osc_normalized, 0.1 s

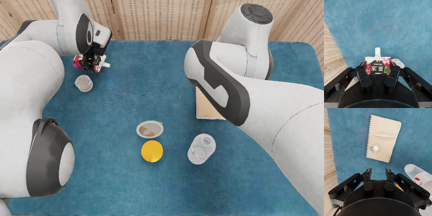R 630 -111 161, -1 14 -99, -95 -31 -4, 47. L 727 305 74, 0 -2 -100, -98 18 0, 70. Camera 256 -5 858, 37 4 -93, 12 -99 0

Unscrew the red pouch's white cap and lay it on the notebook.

[-0.050, 0.065, 0.042, 0.048, 0.008, -0.024, -0.10, -0.045, -0.012, 0.062, -0.021, -0.003, 0.012, 0.29]
